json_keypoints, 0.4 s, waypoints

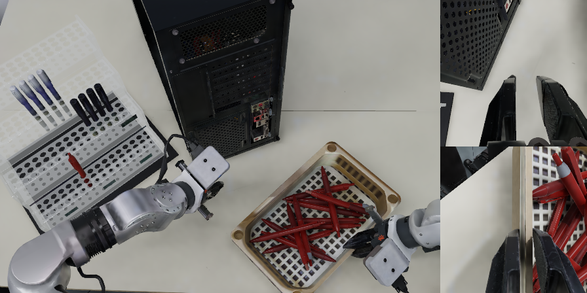R 221 -163 74, -6 64 -77, 62 62 47, 9. L 334 81 103, 56 -41 -72, -70 -70 -14, 18. Camera 20 3 868, 45 8 -89, 5 -100 -7
{"right": {"points": [228.3, -239.9, 165.5, 212.5, -172.0, 66.8, 230.2, -154.1, 80.4]}, "left": {"points": [267.6, 130.3, 189.8, 321.2, 68.0, 100.3, 347.7, 94.4, 105.8]}}

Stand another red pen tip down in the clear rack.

{"right": {"points": [229.3, -238.4, 166.7, 216.2, -167.1, 70.6, 228.5, -154.6, 80.3]}, "left": {"points": [267.1, 20.7, 235.9, 270.1, -25.0, 123.4, 305.1, -11.5, 125.1]}}
